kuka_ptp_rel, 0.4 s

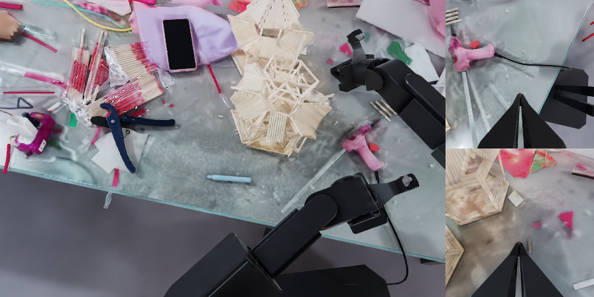R joints -47 0 33 -44 -24 1 40, 672 -32 41, 66 28 -69, 39 -92 -1, 3. L joints 22 -29 -50 114 41 -21 -72, 291 20 70, 13 -54 -83, -98 -21 -1, 3. Camera 152 368 699, 42 -9 -90, -10 -99 5

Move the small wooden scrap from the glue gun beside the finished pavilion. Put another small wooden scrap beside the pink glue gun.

R: PTP_REL {A1 -1.22, A2 -1.09, A3 0.33, A4 6.41, A5 0.02, A6 1.53, A7 -4.43}
R: GRIP(0.0)
L: PTP_REL {A1 -0.53, A2 1.74, A3 -3.53, A4 -6.09, A5 -4.77, A6 -0.74, A7 5.77}
L: GRIP(0.0)
